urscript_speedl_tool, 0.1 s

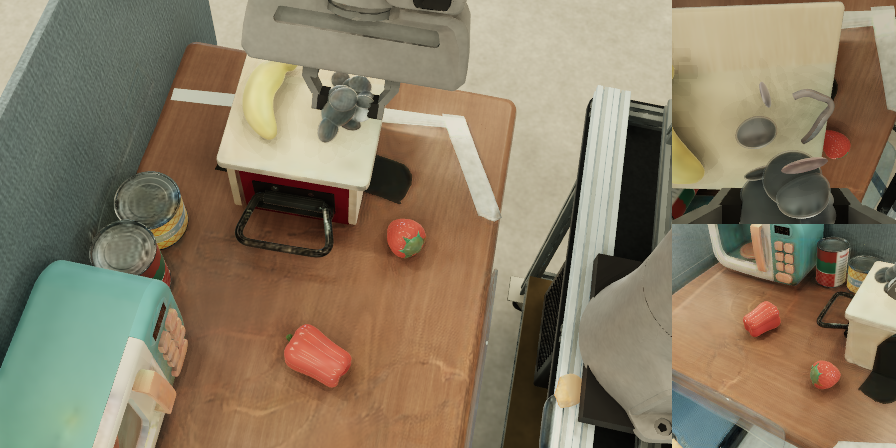R 12 641 447, -10 90 -42, 98 2 -18, 38. Camera 796, 0 89 45, 100 0 0

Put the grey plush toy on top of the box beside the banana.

speedl(in_tool([0.007, 0.002, 0.011, -0.01, 0.02, 0.02]), a=5)
rq_move(143)
